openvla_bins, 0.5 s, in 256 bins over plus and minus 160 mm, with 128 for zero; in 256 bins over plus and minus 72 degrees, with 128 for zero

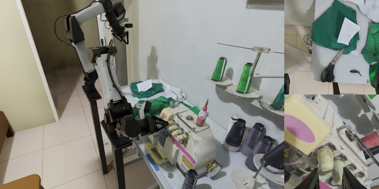R 89 125 699, 93 -2 38, 34 -38 -86, 29. L -124 -364 1134, 40 66 63, 50 42 -76, 98. Camera 659, 0 -86 -51

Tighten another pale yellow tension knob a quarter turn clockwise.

133 144 104 129 133 130 75 128 128 128 128 128 128 255
